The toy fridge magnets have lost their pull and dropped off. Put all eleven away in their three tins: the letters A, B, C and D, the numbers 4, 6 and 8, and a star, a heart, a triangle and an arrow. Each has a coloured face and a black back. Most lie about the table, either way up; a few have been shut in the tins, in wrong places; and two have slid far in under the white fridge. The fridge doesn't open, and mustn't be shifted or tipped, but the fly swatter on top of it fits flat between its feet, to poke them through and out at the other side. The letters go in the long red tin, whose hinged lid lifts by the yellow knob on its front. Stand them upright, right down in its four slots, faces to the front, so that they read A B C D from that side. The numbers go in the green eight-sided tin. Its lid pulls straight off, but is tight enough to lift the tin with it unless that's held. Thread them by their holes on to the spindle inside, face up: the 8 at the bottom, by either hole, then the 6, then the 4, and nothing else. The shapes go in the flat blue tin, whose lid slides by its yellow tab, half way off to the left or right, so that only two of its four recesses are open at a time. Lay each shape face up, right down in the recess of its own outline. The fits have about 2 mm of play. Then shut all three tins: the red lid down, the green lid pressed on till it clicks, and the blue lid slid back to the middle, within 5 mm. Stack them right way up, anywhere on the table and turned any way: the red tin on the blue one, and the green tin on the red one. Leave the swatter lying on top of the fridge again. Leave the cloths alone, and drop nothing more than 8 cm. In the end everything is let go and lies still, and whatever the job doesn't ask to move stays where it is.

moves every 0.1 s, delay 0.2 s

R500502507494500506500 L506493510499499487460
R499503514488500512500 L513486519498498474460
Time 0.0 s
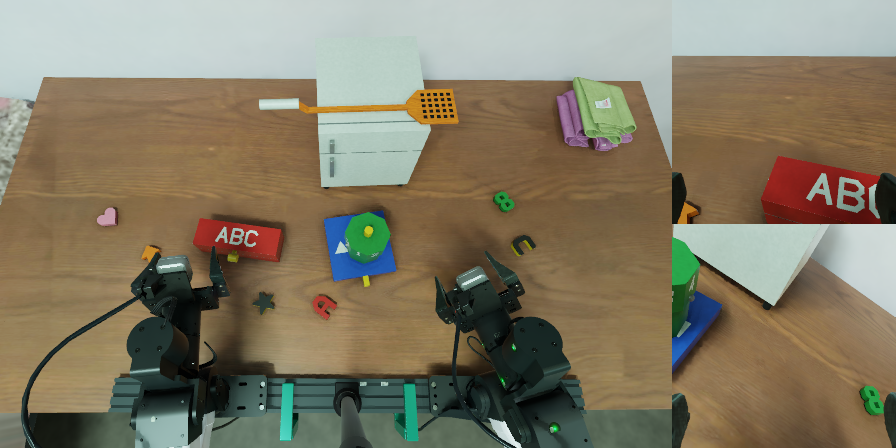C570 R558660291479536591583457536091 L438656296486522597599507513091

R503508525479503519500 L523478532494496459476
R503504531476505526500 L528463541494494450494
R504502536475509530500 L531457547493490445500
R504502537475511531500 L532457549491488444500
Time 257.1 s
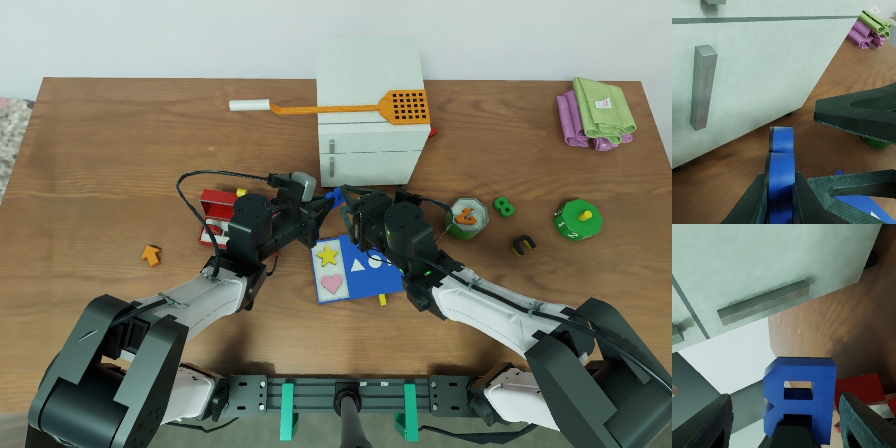C570 R507664323444540573502589453049 L500664324572531562570465437011

R578499510492508460500 L467488493514503529500
R583491520491506457500 L457486496519506543500
R586488522488502458500 L452483502523511551500
R587491521483498459500 L450479511526515553500
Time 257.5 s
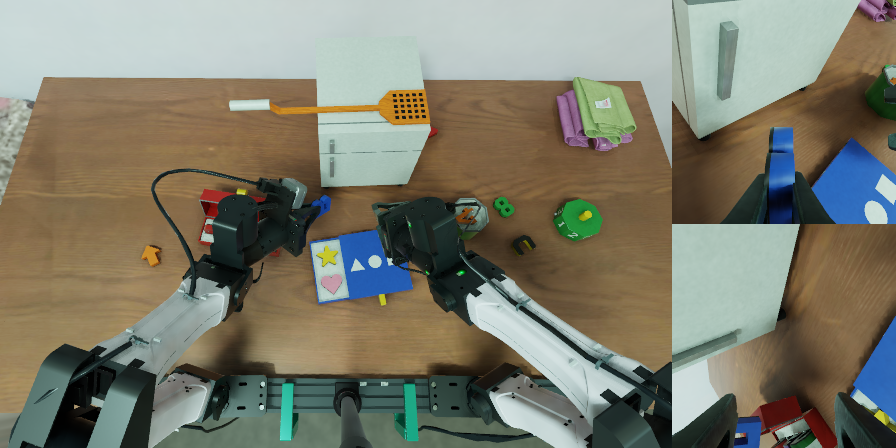C570 R534669318475576560532565431045 L488665317562552558574486434011

R588498520477494462500 L448488510521520554500
R589503519471492465500 L447496508515524554500
R583506517471490472500 L446497508510530551500
R577508516471489478500 L446498508507534549500
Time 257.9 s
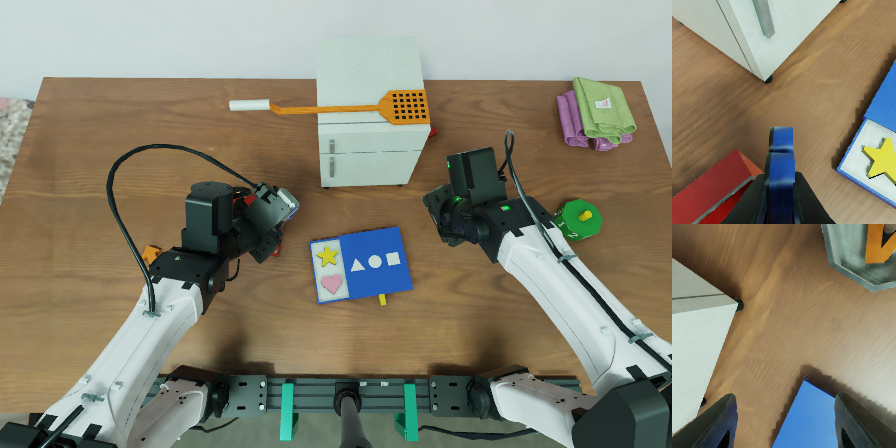C570 R562669321505595530550524416045 L472664316542574553555526420011

R552514512482493486500 L445505507502539545500
R529518510492496492500 L446511504497543541500
R514513504497498495500 L450519505495540534500
R509508503498499497500 L455525505494536528500
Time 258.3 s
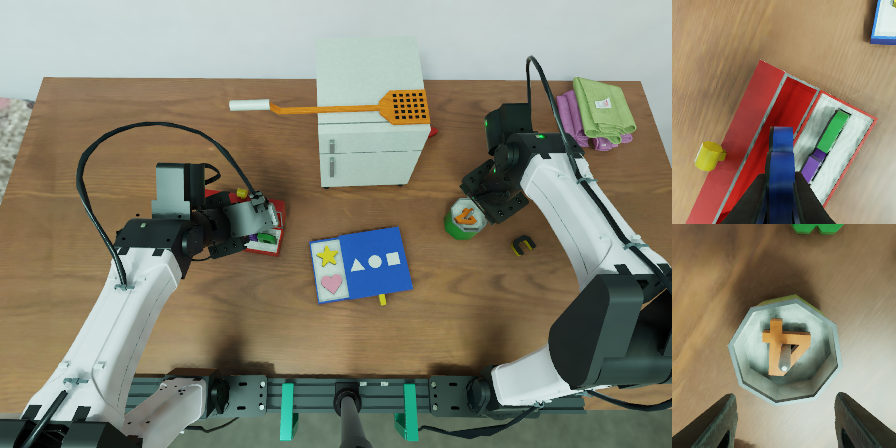C570 R576672324515598512555502417045 L456667315525590535510534406011

R509507500497500497500 L471525504496522518500
R509507500498500497500 L484521504498510510500
R508507501498500497500 L492512504500503505500
R508507500498500497500 L494510499498500503500
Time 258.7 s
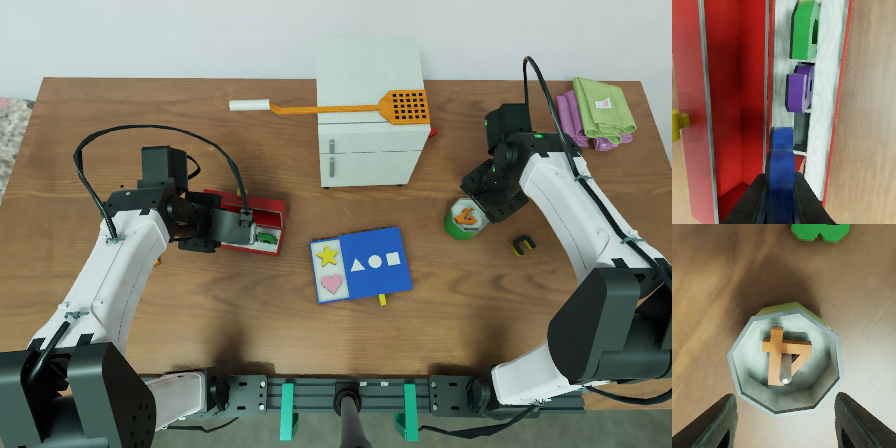C570 R576673324515598512556502417045 L448673316518594528484531406011

R507506499497500497500 L495510496496500502500
R506504500 L495510496496500502500
R504501500 L495510496496499502500
R502499500 L496509496497499502500
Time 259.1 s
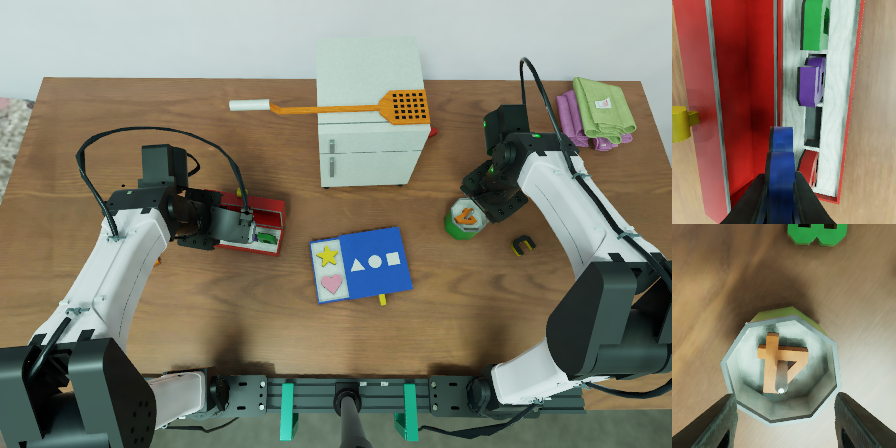C570 R578675324517598510556499417045 L448673317517594528484531406011

R501498501 L496507496497499501500
L497505497
L499503499
R500498501
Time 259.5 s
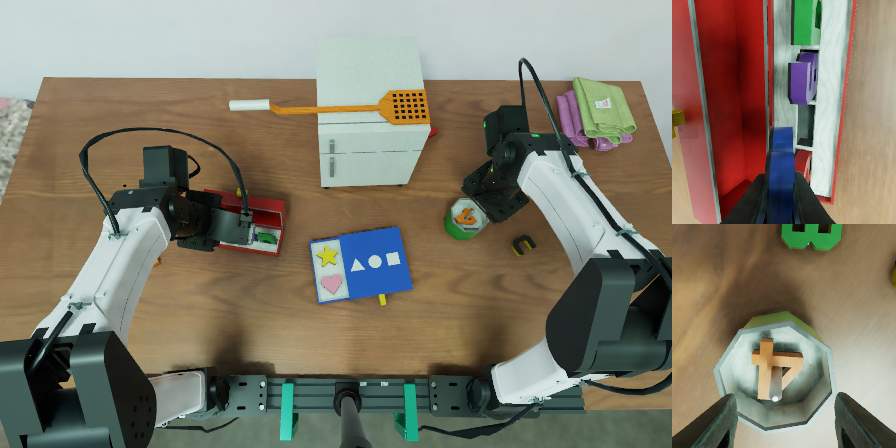C570 R578675324518598510556498417045 L447675316516595526484529405011

R499498502
hold
hold
hold
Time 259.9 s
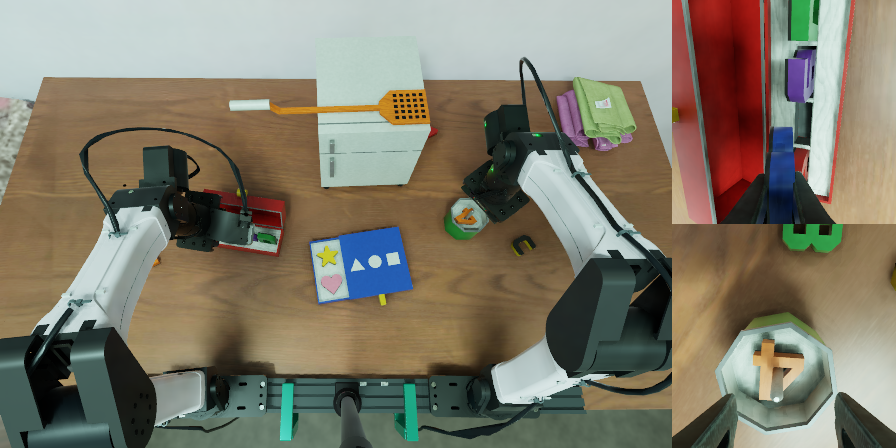C570 R578674325518598511556499417045 L447675316516595526484528405011

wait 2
L501503499500500501500
L502506499499500501500
L502508499
L502508501
L503508501
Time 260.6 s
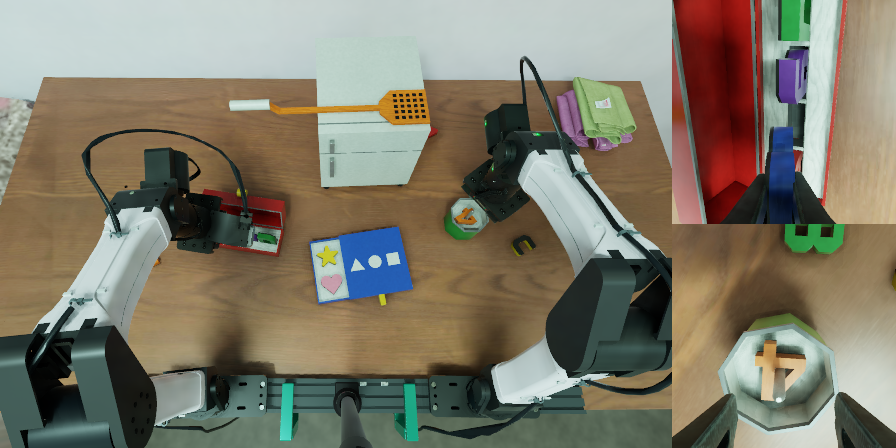C570 R578674325518598511556499417045 L446677315515596524484526405011

L502508502
L502506502
L502506502
L502507502
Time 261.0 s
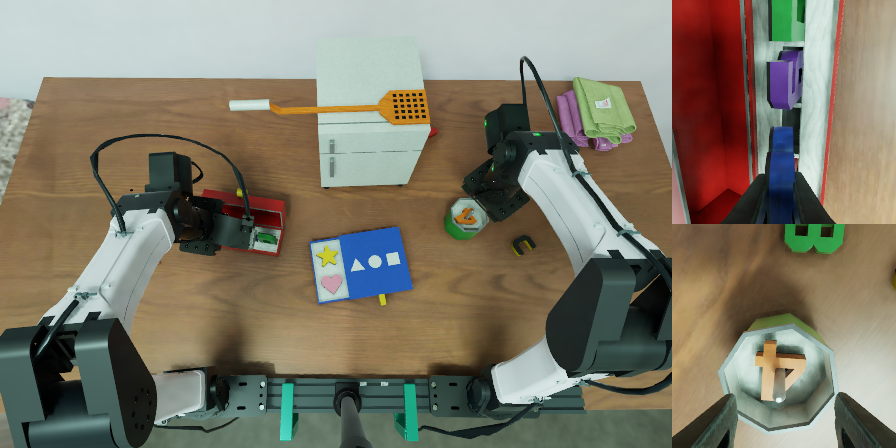C570 R578674325518598511556499417045 L446680315515596524484526405011

L502508502
L502506502
L502506502
L502506503
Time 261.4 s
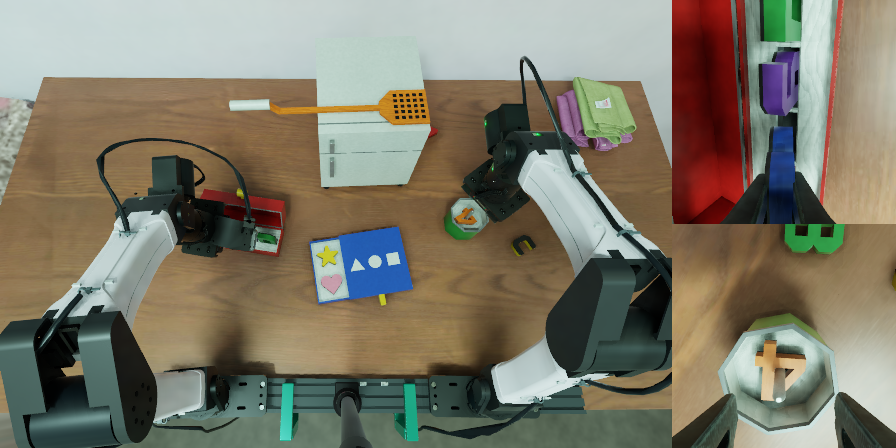C570 R578674325518598511556499417045 L446682315515596524484526405011

L502508502
L502507502
L502507502
L501504501
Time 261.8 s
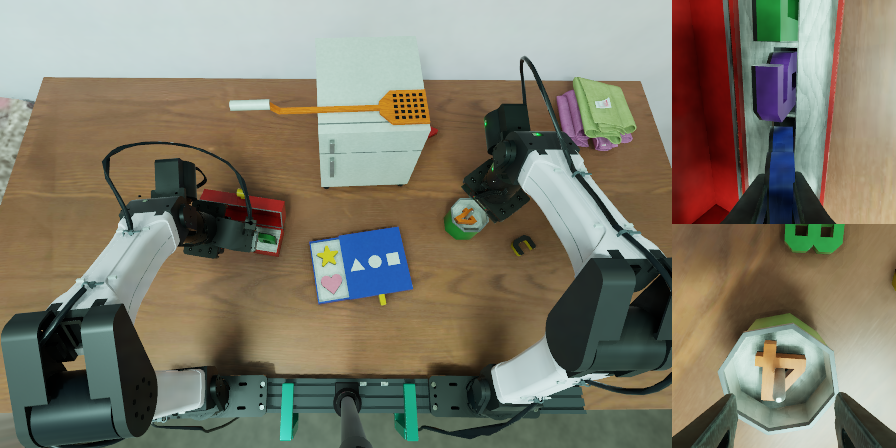C570 R578674325518598511556499417045 L446685315515596524484526405011

L499502500
L497500499
L495501498
L495501496
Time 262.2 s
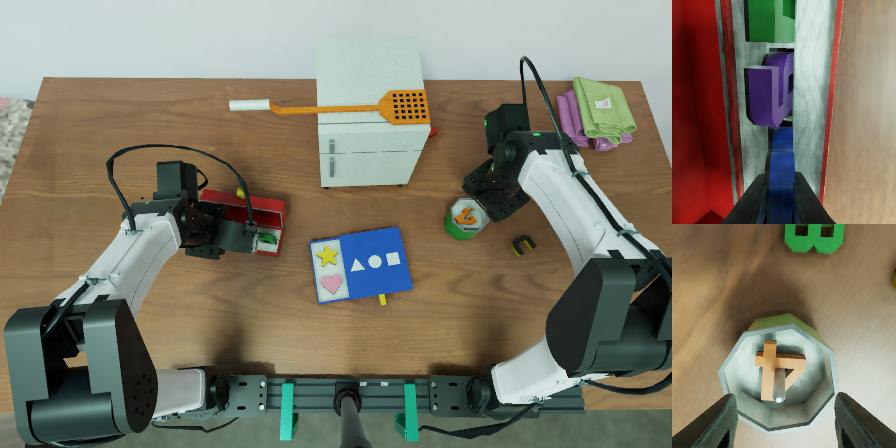C570 R578674325518598511556499417045 L446686315515596524484526405011

L493501495
L494500495
L495499496
L496498498
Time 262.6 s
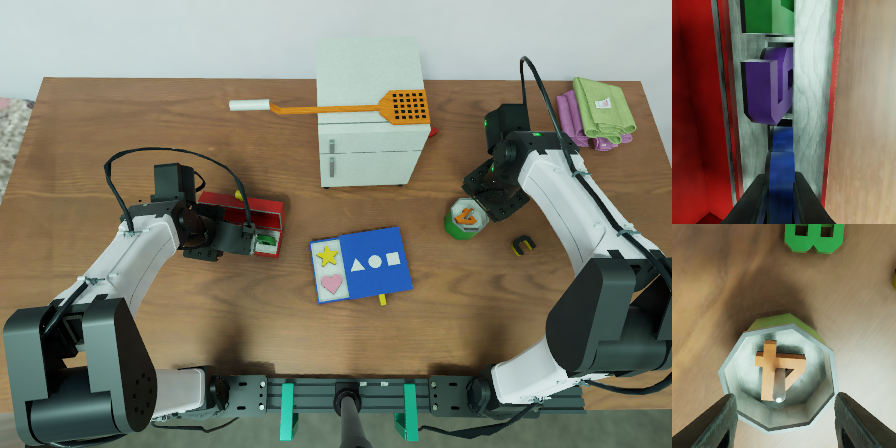C570 R578674325518598511556499417045 L445687314515596523484526405011

L497497499
L497498500499500503500
L498499501496500504500
L498501504493499507500
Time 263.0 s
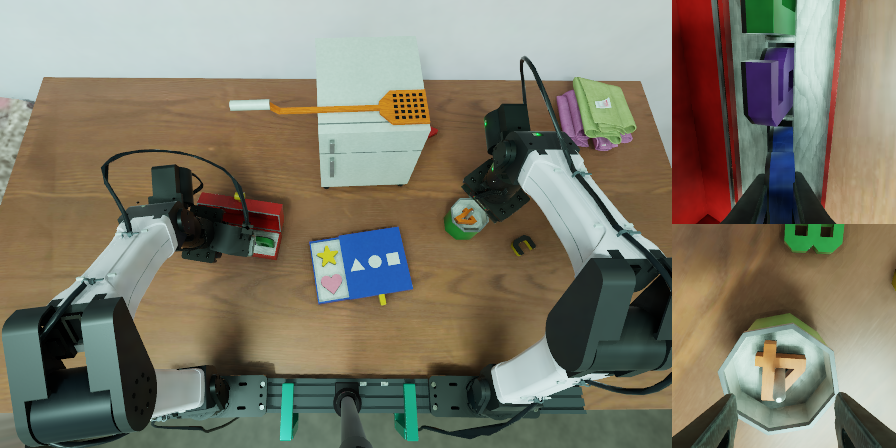C570 R578674325518598511556499417045 L445687313515596523484526405011

L499502508490499508500
L499502509492499508500
L499503509492498508500
L500502509491499509500
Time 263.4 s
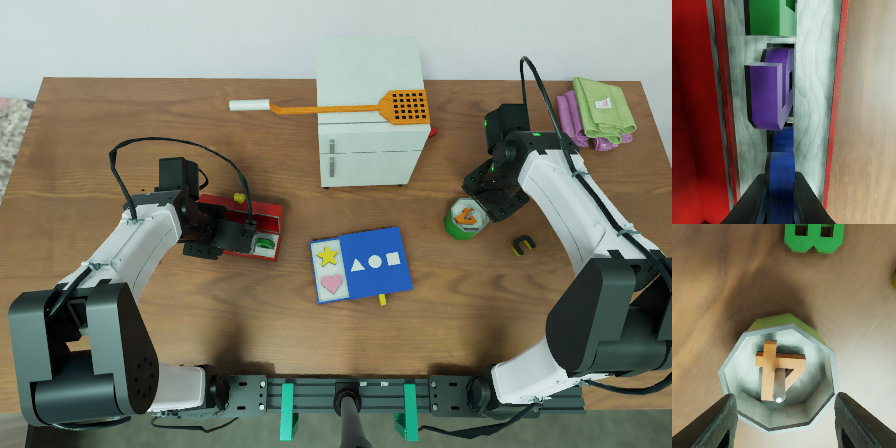C570 R578674325518598511556499417045 L445688313511599513483515403011

L500501509493499508500
L500500510495499507500
L500500510495498506500
L500499510497498504500
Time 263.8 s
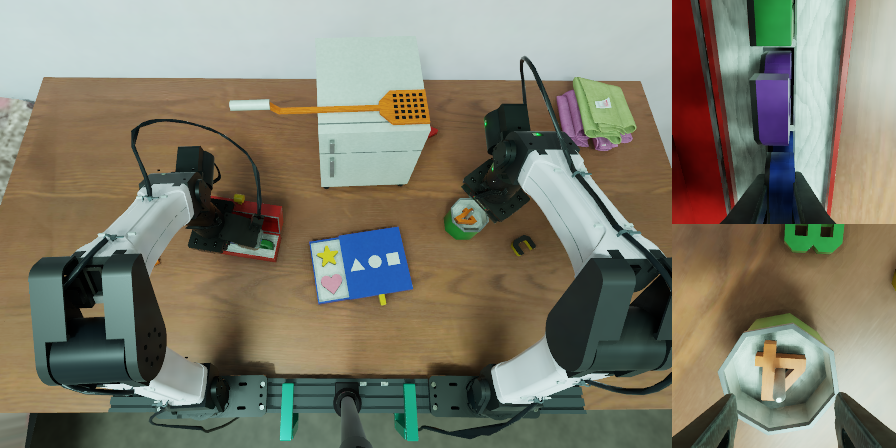C570 R578674325518598511556499417045 L446690314504600501482502402011

L499499509500498503500
L499499509
L500499508
L500499508
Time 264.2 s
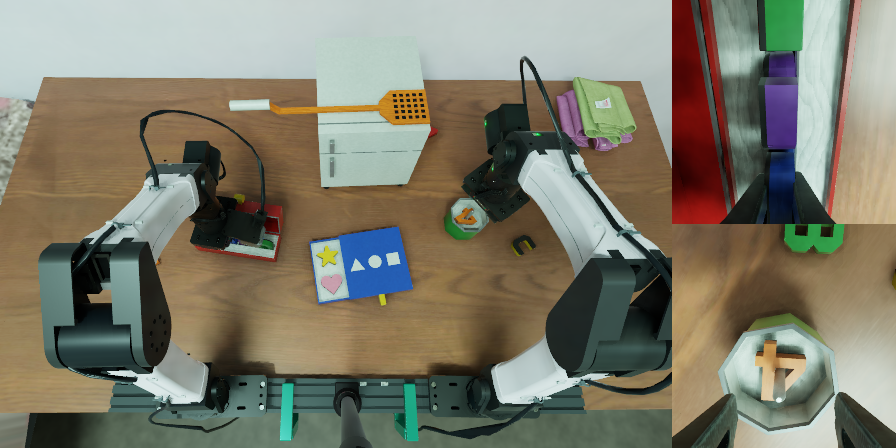C570 R578674325518598511556499417045 L446690314502600498482499402011

L500499506
L500499506
L500499506
R498508498500504501500 L500499506502500500514
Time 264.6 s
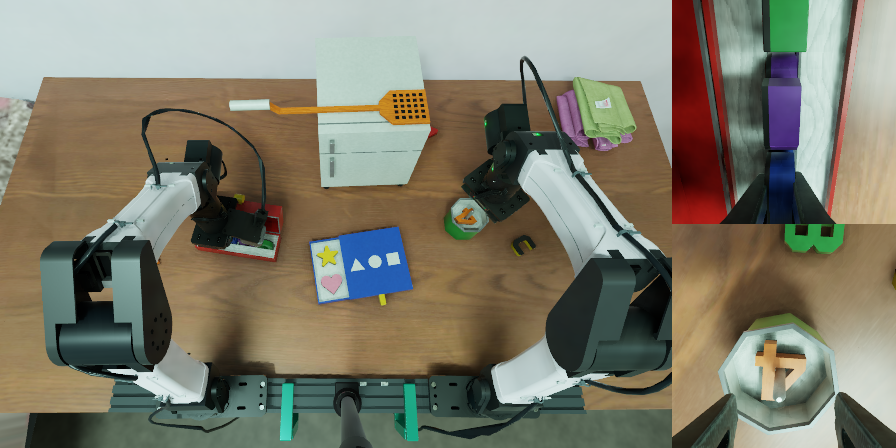C570 R578674325518598511556499417045 L446690314501600497483498401011

R495515497499507501500 L500499505502500500511
R494522495498508500500 L500497506502500500505
R493527493497507500500 L500493506
R494527492497503500500 L500485505
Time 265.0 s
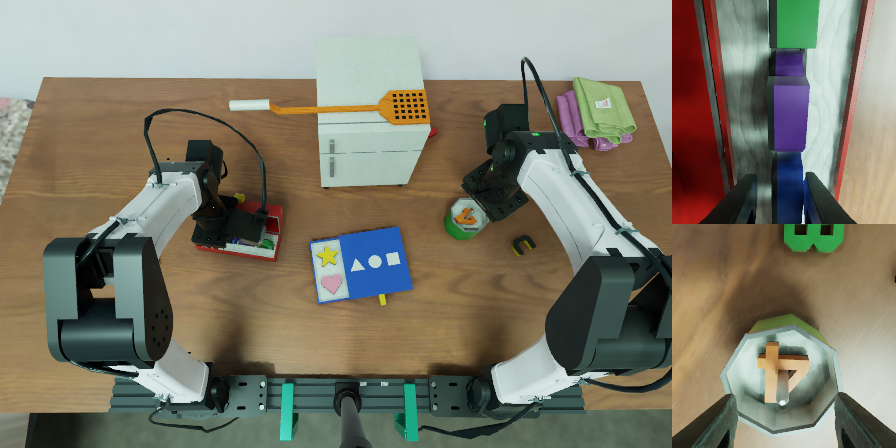C570 R578677325518598510551500414045 L445690316500600498483498401022

R496524493 L501478502
R497521493 L501467502
R497521493 L501459501
R497519493 L501458502504500500500
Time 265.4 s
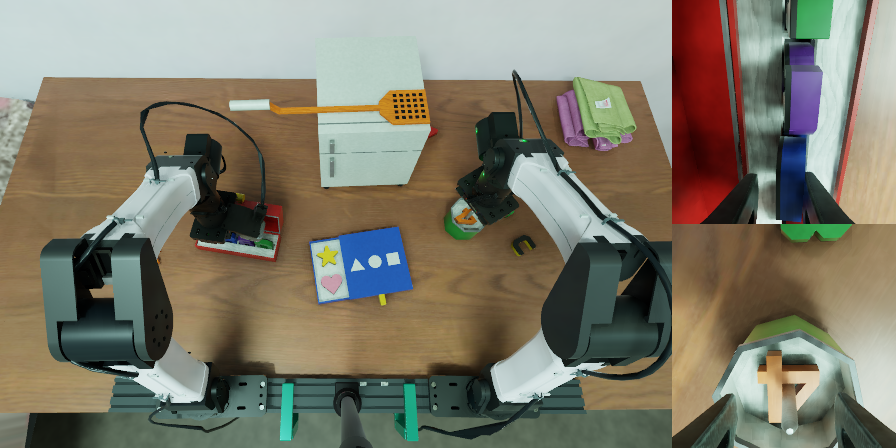C570 R578683326518598510548500413045 L445685316500600496483496402022

R497516493498499499500 L501461503505500500500
R497512493 L501473502504500500500
R497509492 L501483501504500499500
R497508492 L501488499503500499500
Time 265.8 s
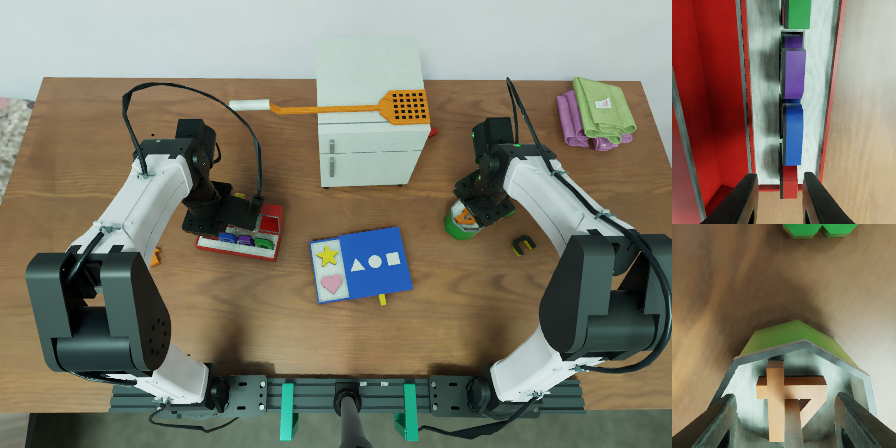C570 R578685326518598510548500412045 L445677317500600497483497401022

R497508492 L501488499503500499500
R497508493 L501488499503500499500
R498505495 L501489499503500499500
R499503497 L501490500503500499500
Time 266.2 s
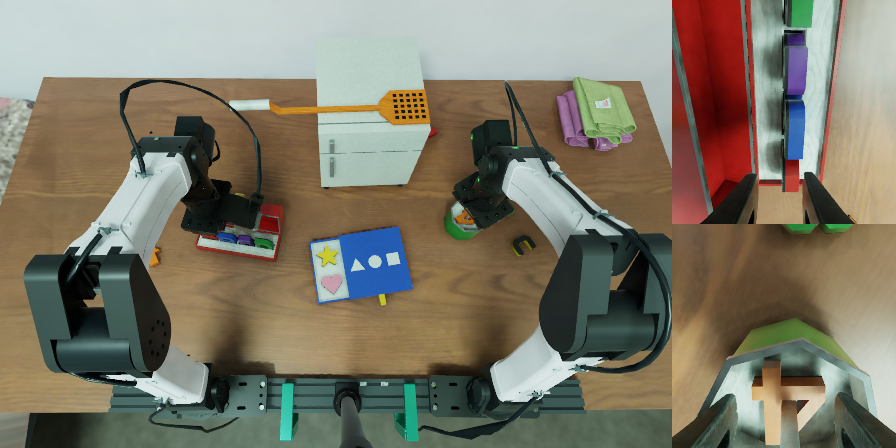C570 R577687325518598509549499413045 L445677317500600497483497401022

R501502498 L501494500
L501498499
hold
hold
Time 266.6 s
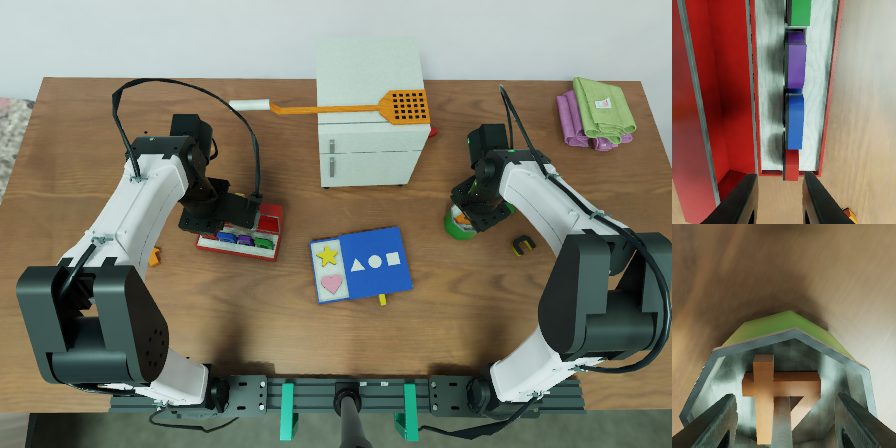C570 R577688324518598508549498413045 L445674317500600499483499401022

hold
hold
hold
hold
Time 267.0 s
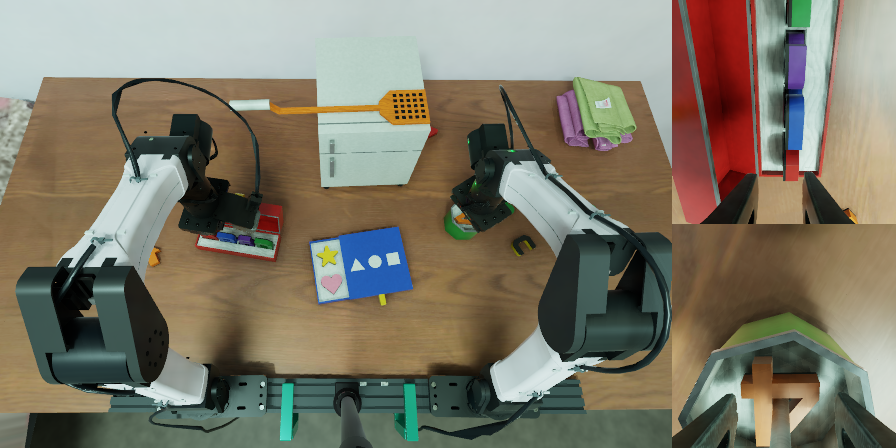C570 R577687324518598508549498413045 L445674317500600499483499401022

R499503499
R499506498499500500500
R499508498
R499509499499499501500
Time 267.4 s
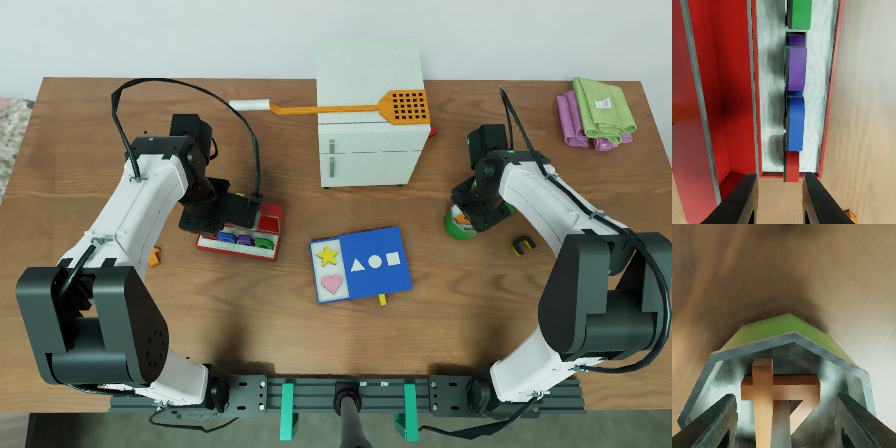C570 R577688324518598508549498413045 L446674317500600500483500401022

R499507501500499501500
R498504502501499501500
R498502502
hold
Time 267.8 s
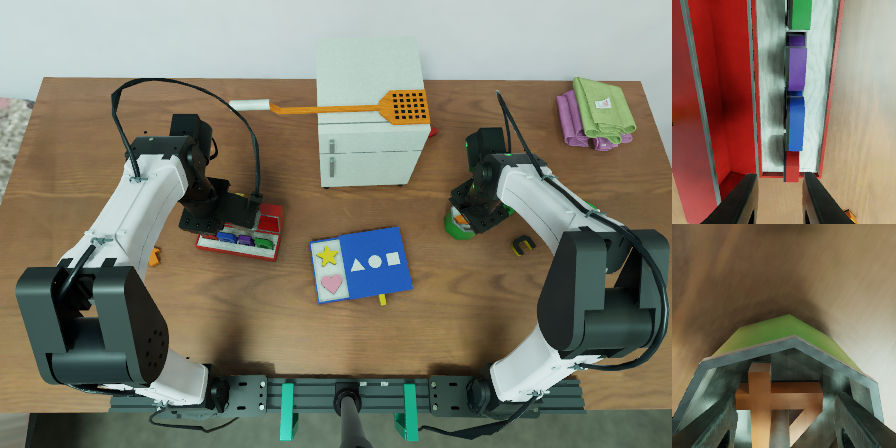C570 R577690324518598509549499413045 L446674317500600499483500401022

hold
hold
hold
R499501500499499501486
R499501500499499501486
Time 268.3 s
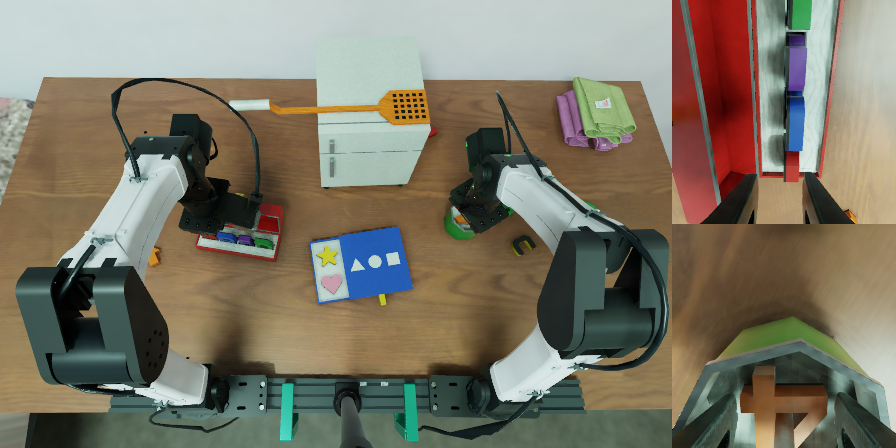C570 R577690324518598510549499413042 L446674317500600500483500401022

R499500500500499501493
R499500500500499501494
R499500500500500501494
R499501500500500501504
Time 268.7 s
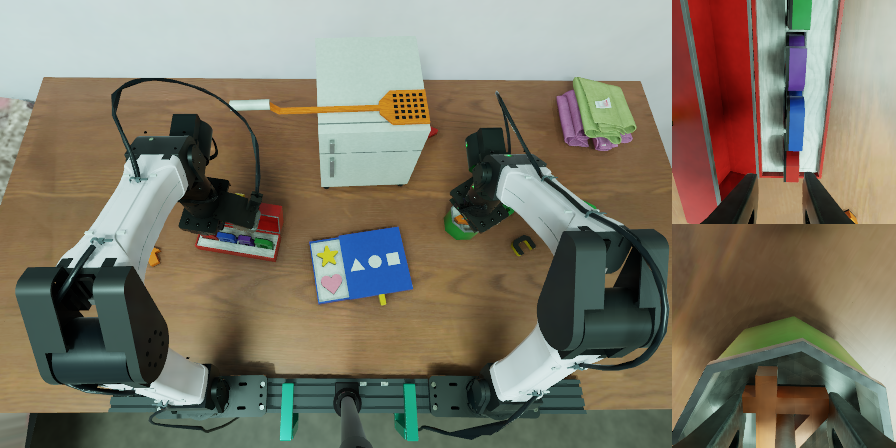C570 R577690324518598510550499413037 L446674317500600500483500401022

R499499502
R499497503501500501500
R499490503
R500483503
R500472505
R501463507503500500500
R502455510505501499500
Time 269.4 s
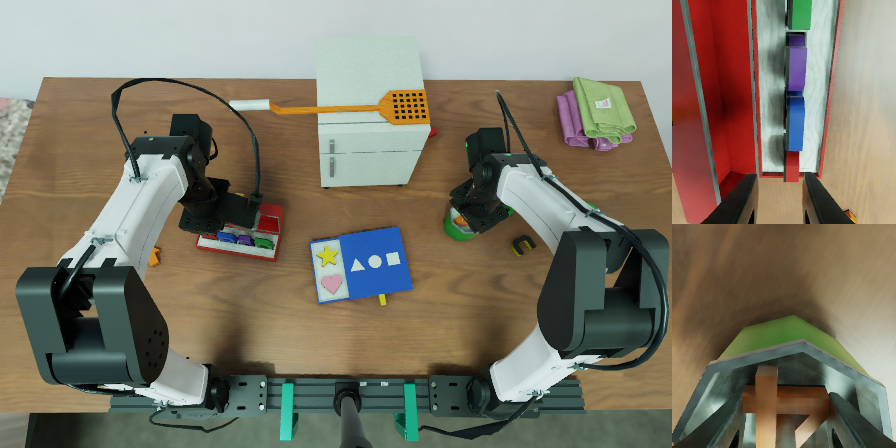C570 R576688323516598505550496414037 L446674317500600500483500401022

R502451511507501499500
R503448512508501499500
R503448511509501499500
R503453510508501499500
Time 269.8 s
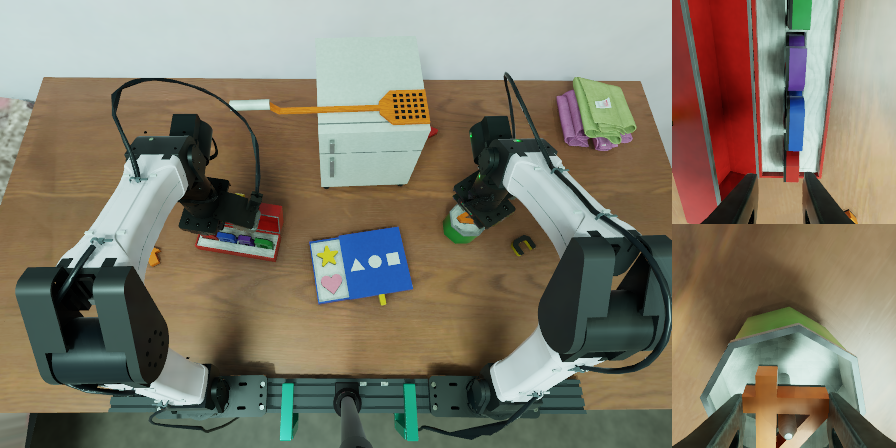C570 R576680323516599503550495414037 L446674317500600500483500401022

R503458509507502499500
R507474526507515498500
R511487543508529498500
R514514554506538497500
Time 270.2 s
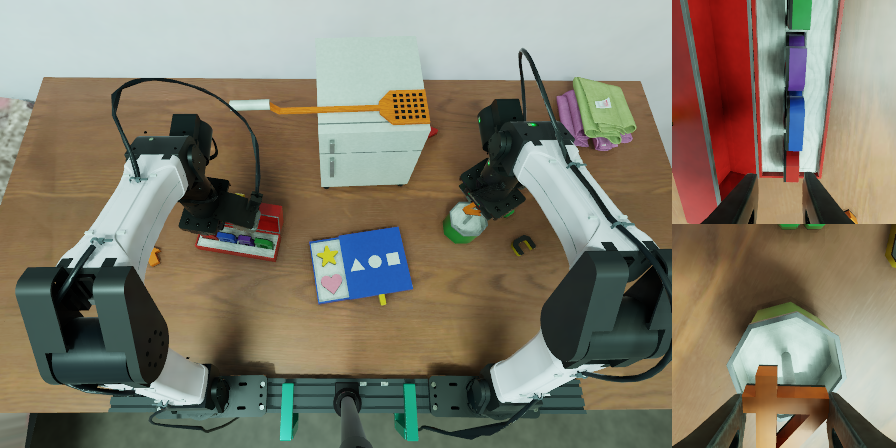C570 R576670327516599506546498411037 L446674317500600500483500401022

R518536553502542497500
R519546545501537497500
R520546539502533496500
R518534526503522496500
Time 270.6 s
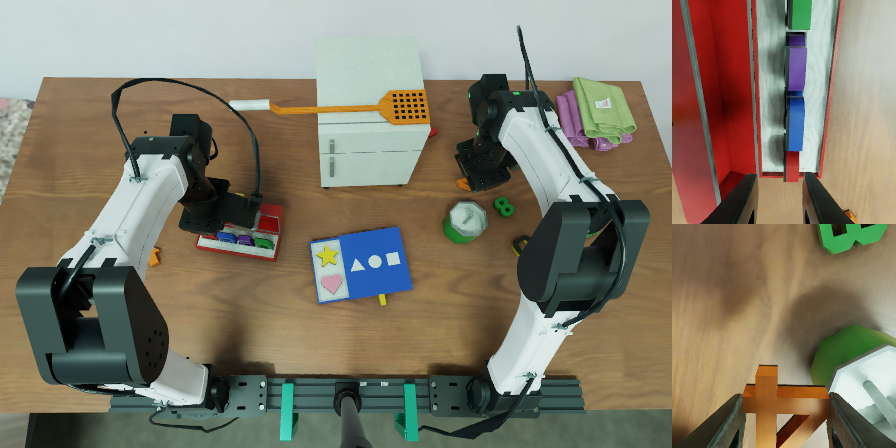C570 R576683342517599499519496402037 L446674317500600500483500401022

R515525517504513496500
R513512511505508496500
R513508506504506496500
R513508500501505496500
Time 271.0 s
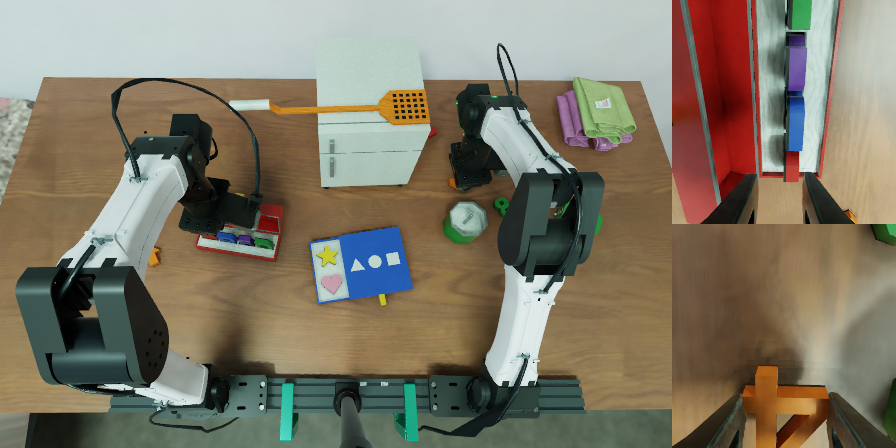C570 R577695348517599498505497400037 L446674317500600500483500401022

R513508497500505496500
R513505498500504496500
R513502498500504496500
R513501499500504496500
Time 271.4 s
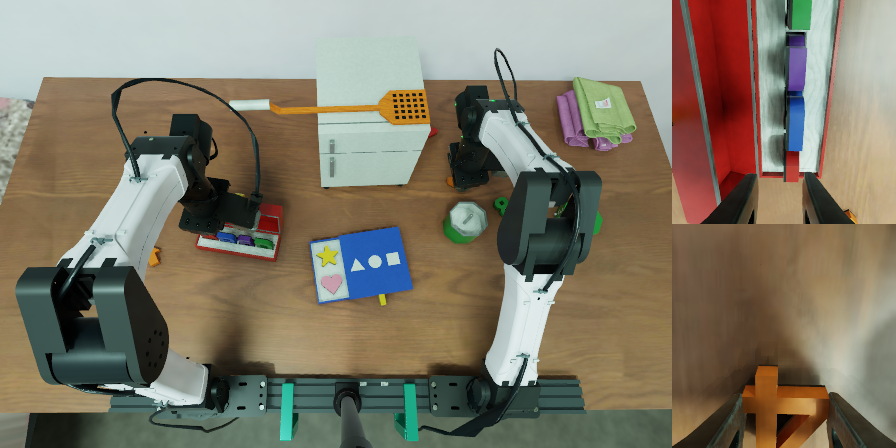C570 R577698348517599499505498400037 L446674317500600499483500401022

R513501499500504496500
R513501499500504496500
R513500499500504496500
R512500499500504496500
R508500500500503497500
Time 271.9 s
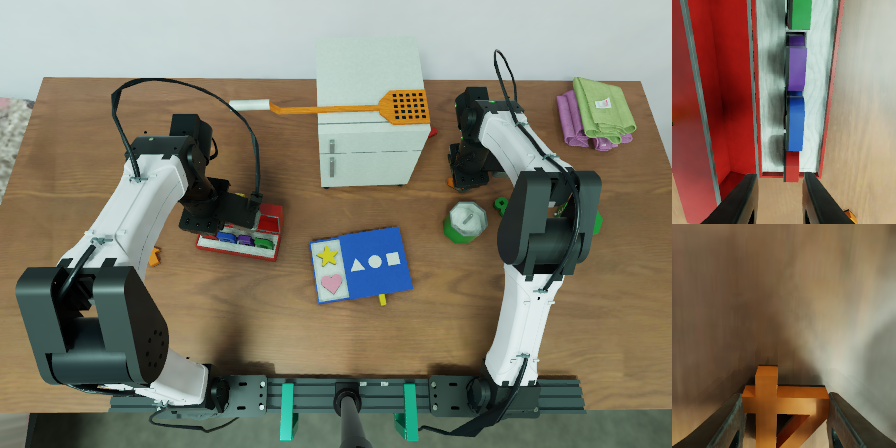C570 R579698348518598498504498400037 L446674317500600499483500401022

R504500500
hold
hold
hold
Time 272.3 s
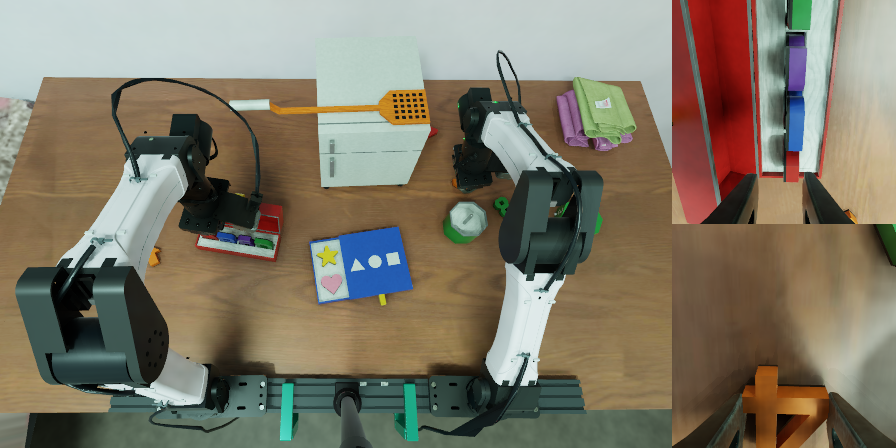C570 R581698348521598498501497400037 L446674317500600499483500401022

hold
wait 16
R499500500500500501519
R499500500500500501519
R499500500500500501511
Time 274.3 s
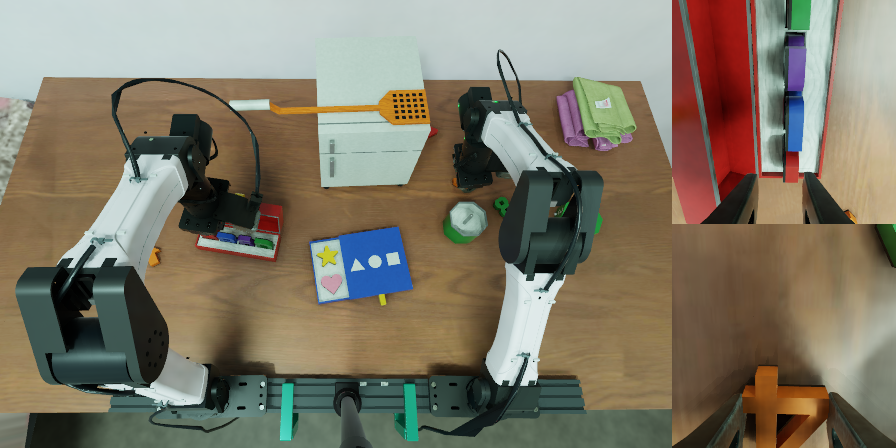C570 R581698348521598498501498400044 L446674317500600499483499401022

hold
hold
hold
R500498501
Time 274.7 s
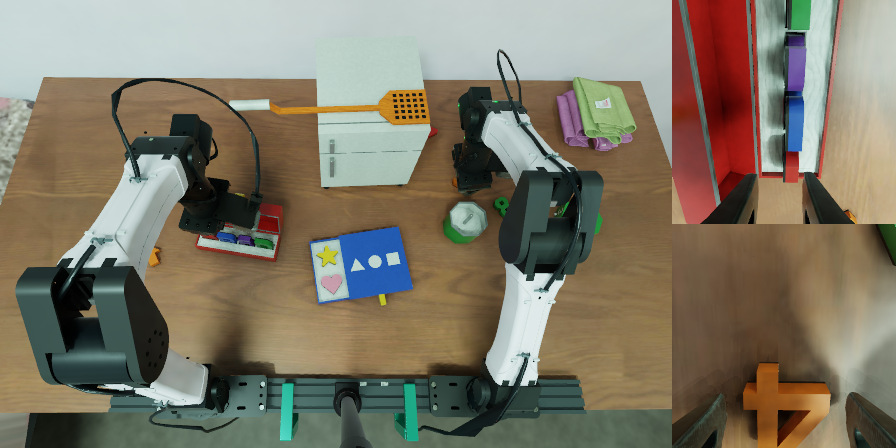C570 R581698348521598498501498400055 L446674317500600499483499401022

R501496503501500500500
R501487503
R501480500
R501468499500498500500
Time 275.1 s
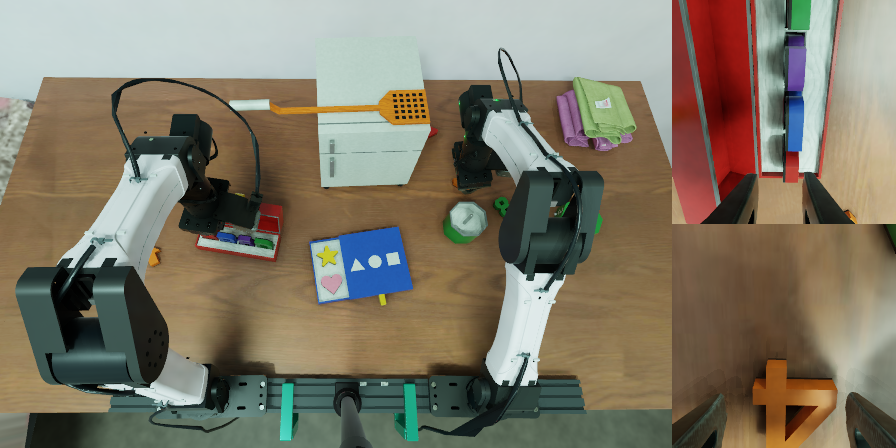C570 R580696349520598499501499400055 L446674316500600499483499401022

R502459500501497500500
R506464498498479502500
R509471496495461504500
R513478492493446505500
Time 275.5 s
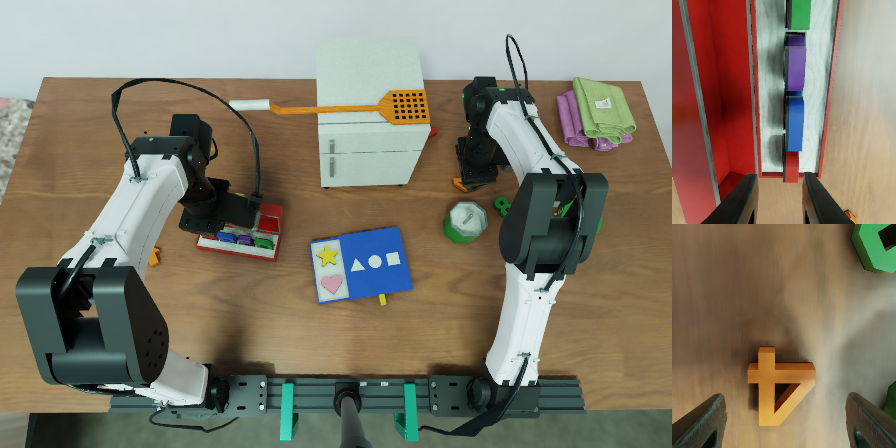C570 R582690348519598495509493401055 L446674316500600499483499401022

R514479491493438506500
R514481488493435507500
R513484487493434507500
R513487487494433508500
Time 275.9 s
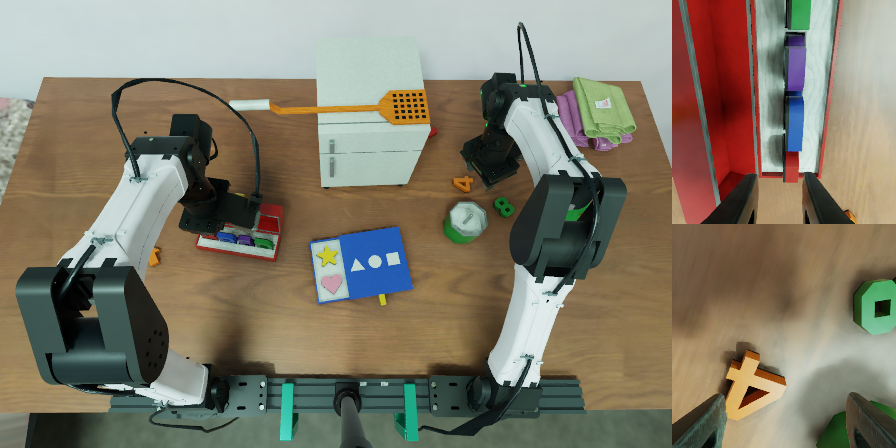C570 R587687345515599495554487417055 L446674316500600499483499401022

R512487487495432508500
R512487487497432508500
R512486487498432508500
R511486487499432508500
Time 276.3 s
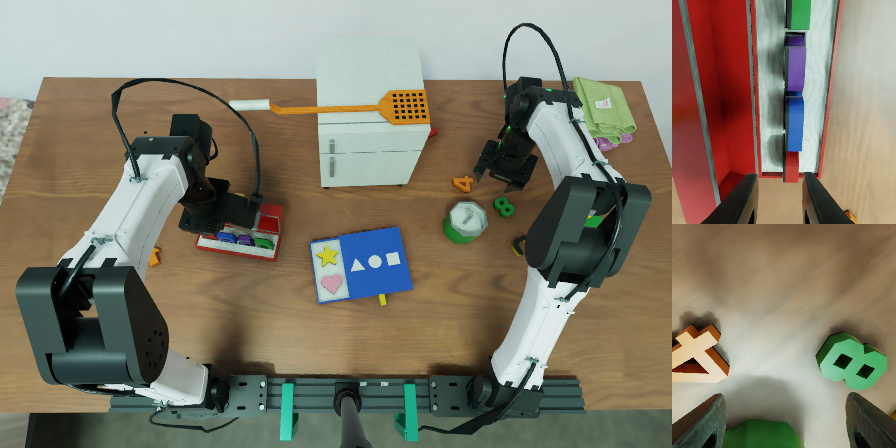C570 R594687341508599494596490473055 L446674316500600499483499401022

R511486487500432508500
R509490488502438508500
R508493489503444507500
R503500492503464505500
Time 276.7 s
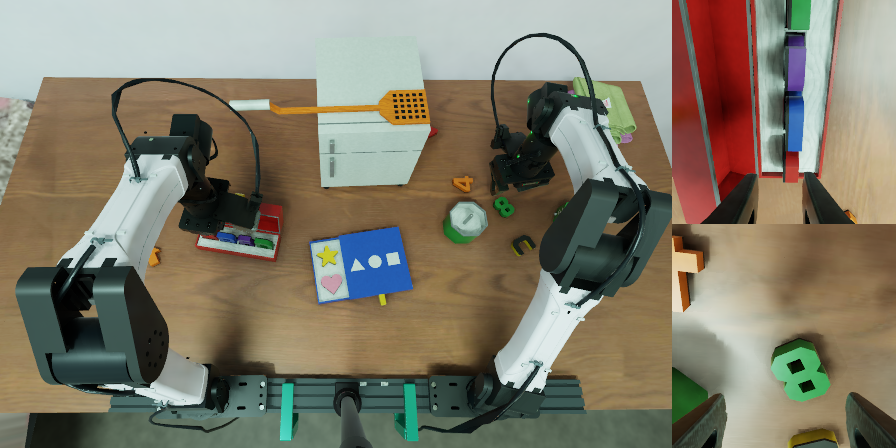C570 R600687337503600495595499532055 L446674316500600499483499401022

R499505494503482503500
R495502496502492502500
R494496495502496502500
R495493497502498502500
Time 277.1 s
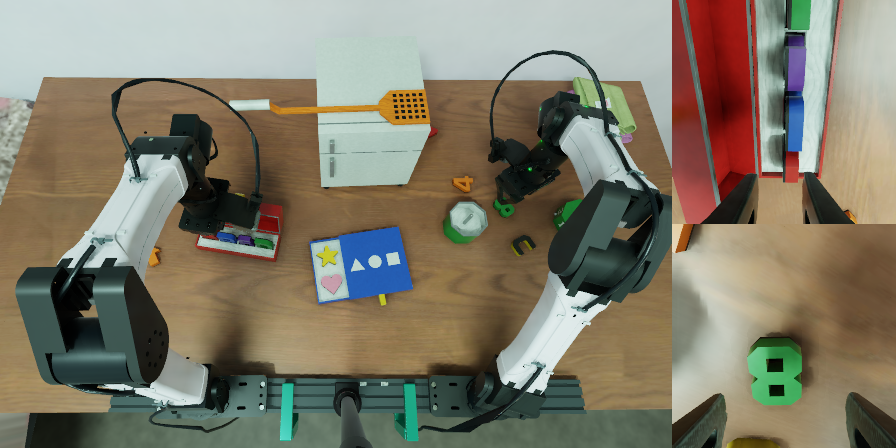C570 R601690337502600496587501550055 L446674316500600499483499401022

R495492497502498502500
R495491497
R495492497
R496492498
